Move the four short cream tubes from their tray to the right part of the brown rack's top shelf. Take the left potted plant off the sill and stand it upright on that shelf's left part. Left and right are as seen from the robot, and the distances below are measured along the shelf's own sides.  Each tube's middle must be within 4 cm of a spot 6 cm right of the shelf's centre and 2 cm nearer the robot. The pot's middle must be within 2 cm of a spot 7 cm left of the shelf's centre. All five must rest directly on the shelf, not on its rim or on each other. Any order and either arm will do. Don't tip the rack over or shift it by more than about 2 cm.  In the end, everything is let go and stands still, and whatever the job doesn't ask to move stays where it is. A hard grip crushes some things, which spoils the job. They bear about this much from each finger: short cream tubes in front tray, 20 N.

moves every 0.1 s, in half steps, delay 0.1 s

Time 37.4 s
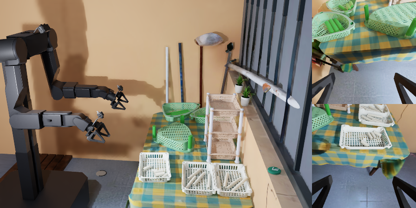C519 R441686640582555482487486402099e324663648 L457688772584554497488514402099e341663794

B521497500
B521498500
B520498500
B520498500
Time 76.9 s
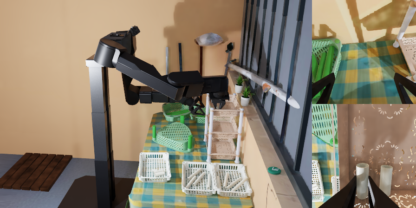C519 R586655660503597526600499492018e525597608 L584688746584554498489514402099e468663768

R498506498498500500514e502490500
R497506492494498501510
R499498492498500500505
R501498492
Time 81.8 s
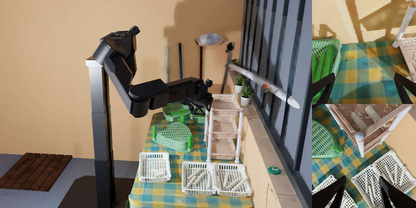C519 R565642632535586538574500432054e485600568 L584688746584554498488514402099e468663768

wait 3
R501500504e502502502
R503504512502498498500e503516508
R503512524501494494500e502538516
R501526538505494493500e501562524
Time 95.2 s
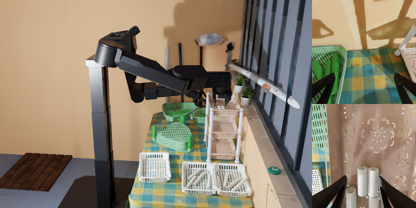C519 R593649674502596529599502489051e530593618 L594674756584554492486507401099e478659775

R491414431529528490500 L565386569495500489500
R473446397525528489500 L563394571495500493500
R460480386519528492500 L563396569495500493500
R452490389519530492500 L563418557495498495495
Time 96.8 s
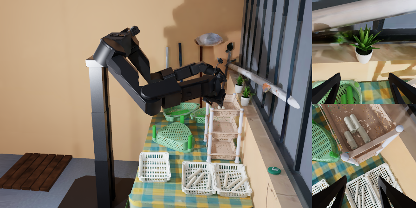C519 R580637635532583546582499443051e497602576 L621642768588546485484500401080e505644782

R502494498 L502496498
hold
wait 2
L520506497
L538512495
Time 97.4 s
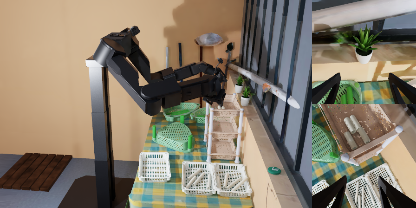C519 R580637635532582546582500443051e497602576 L623642768588545486484500401080e508642781

L556524493
L561532490
L557538491499500506495
L549538492499500506495
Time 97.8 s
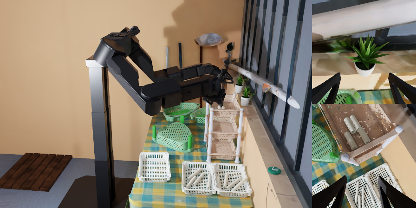C519 R580637635532582546582500443051e497602576 L634645766589544486484500401078e514638780

L538534495
L530530496
L522526497
L520520497
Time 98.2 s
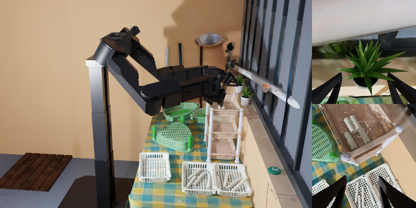C519 R580637635532582546582500443051e497602576 L641649765588545486484500401075e521633778

L516514496
L512512496
L506508497500500502467
L500506498500500502467
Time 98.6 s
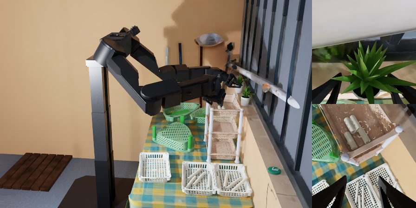C519 R580637635532582546582500443051e497602576 L644651765588546486484500401062e524630777

L500502498500502500480
L500500498500502500493
L498502502500500500493
L498500502500500500493
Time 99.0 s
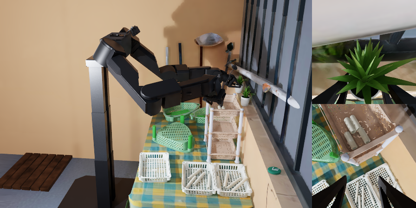C519 R580637635532582546582500443051e497602576 L644651765588545485484500401050e523631777

L488496504
L478488505
L463486509
L451482514
L438460516
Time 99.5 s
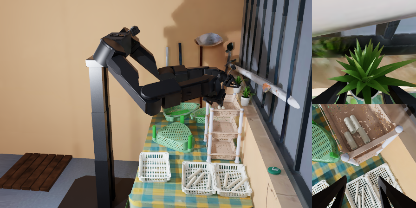C519 R580637635532582546582500443051e497602576 L638651763586548484482499402050e519635778

L430438523501498494490
L429408513501486492490
L431388497501476494490
L438384456501474492490
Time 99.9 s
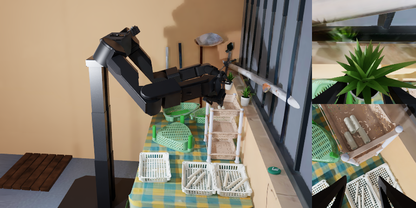C519 R580637635532582546582500443051e497602576 L624642768585552496494501400050e511642776

L442398423499472492490
L450434393495482493490
L460464376497492494490
L465490379500494498490
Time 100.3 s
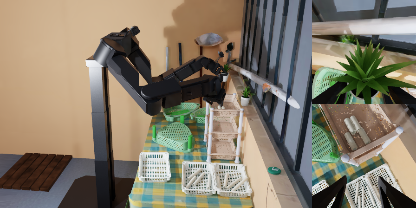C519 R580637635532582546582500443051e497602576 L615629752585551512513501401050e510647762

L469496379498496498490
L467498381498494500490
L469498379496496500490
L469500379496496500490
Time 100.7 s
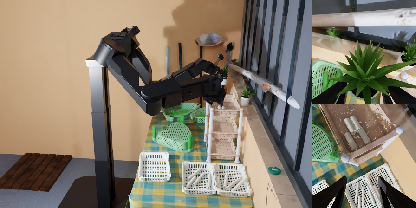C519 R580637635532582546582500443051e497602576 L610628730584551517519501402050e511649745

L471506383498496502490e502492437
L474520386498498502490e503490455
L479530398504500501490
L485534425
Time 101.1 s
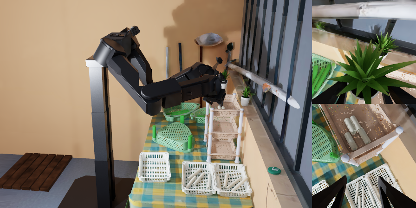C519 R580637635532582546582500443051e497602576 L605629709584550521524500403050e511648733

L483538432e502494482
L487538461e509494509
L493534477506500503490
L498520498
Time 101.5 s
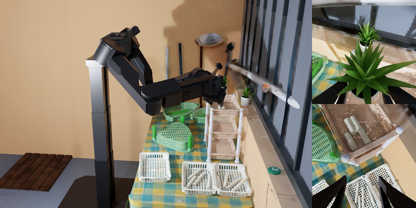C519 R580637635532582546582500443051e497602576 L602635698584551519523499403050e511647729

L498510498e505496509
Le505496511
hold
L503500512
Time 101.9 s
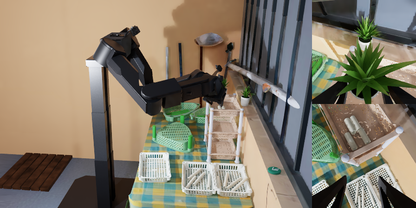C519 R580637635532582546582500443051e497602576 L601636696583552519523499403050e511647730

L503498510
L503498508
L502498504
hold
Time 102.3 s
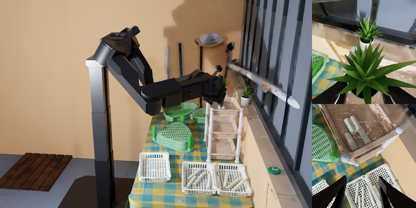C519 R580637635532582546582500443051e497602576 L602636697583552520523500403050e512647730

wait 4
L508510501
L514524500
L510534503
L504536503e515492522
L498532502e518490528
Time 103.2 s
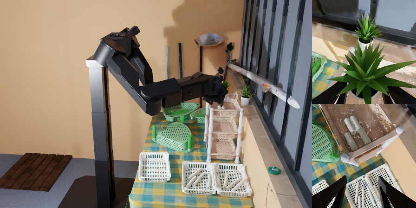C519 R580637635532582546582500443051e497602576 L604642697583553518524496403050e512647731

L502518504508500499490
L499512494
L499512490
L497510488e512490513
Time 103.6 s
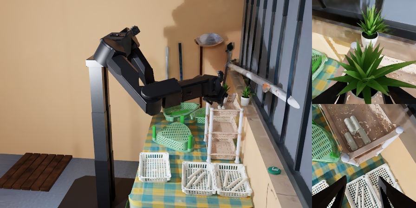C519 R580637635532582546582500443051e497602576 L605645699583552521525500403050e514646735

L495512489e514488516
L500498496506504497490
hold
L498500496
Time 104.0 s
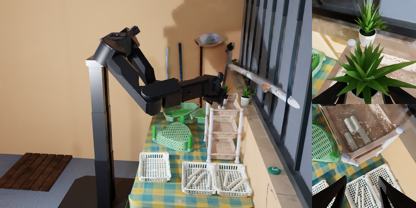C519 R580637635532582546582500443051e497602576 L604647698583552520524500403050e516645736

L495500493
L495500495500500500519
L497500494500500500519
L498500496500500500514
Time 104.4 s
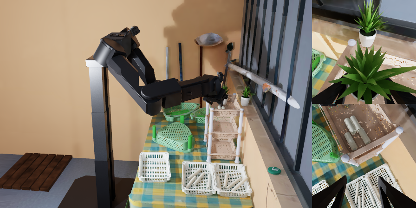C519 R580637635532582546582500443051e497602576 L604647698583552520524500403065e516645737

hold
hold
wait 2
L490494497
L481486494
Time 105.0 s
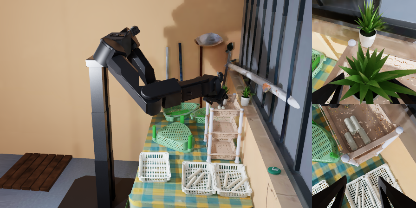C519 R580637635532582546582500443051e497602576 L604646698583552522525501403067e516645737

L470474490
L462466489e506494517
L448454488496508497500e501500528
L443438497501512492500
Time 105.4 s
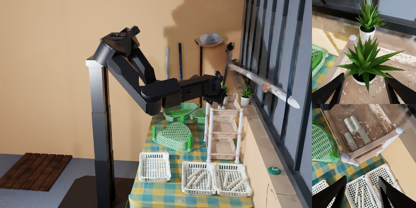C519 R580637635532582546582500443051e497602576 L596642695582553521523502403067e515645739

L437430512496520486500
L429436515498530484500
L437442528498526484500
L446446523496522486500e470518548
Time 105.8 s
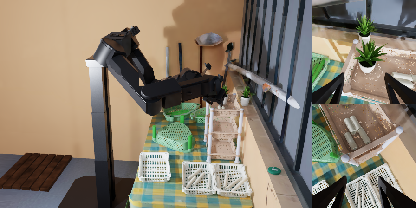C519 R580637635532582546582500443051e497602576 L585631699588546509509502400067e513647748

L467464508497514492500e476514517
L483486506494502499500
L497492504
L499492504
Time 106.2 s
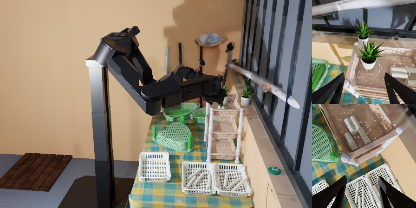C519 R580637635532582546582500443051e497602576 L582628700590543504503502400067e511649753

L498492502
L498492502
L498492500
L498496500
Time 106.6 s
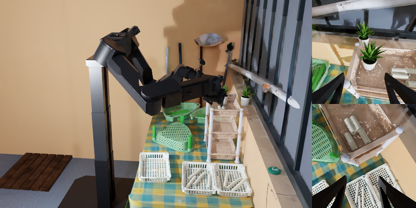C519 R580637635532582546582500443051e497602576 L582627700590543504504501400067e511649753

hold
hold
hold
hold
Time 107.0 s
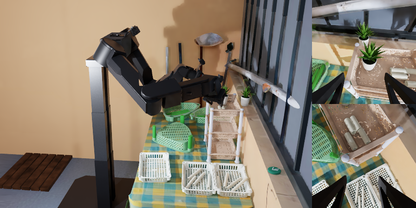C519 R580637635532582546582500443051e497602576 L581627700590543504504501400067e510649753

hold
hold
hold
hold
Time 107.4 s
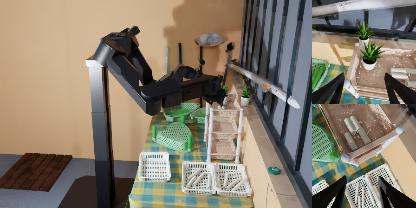C519 R580637635532582546582500443051e497602576 L581627700590543504504501400067e510649753

hold
hold
hold
hold
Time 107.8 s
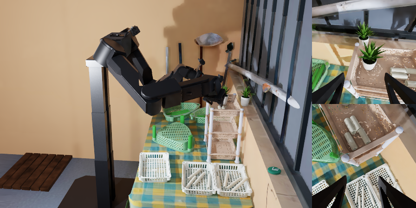C519 R580637635532582546582500443051e497602576 L581627700590543504504501400067e510649753

done
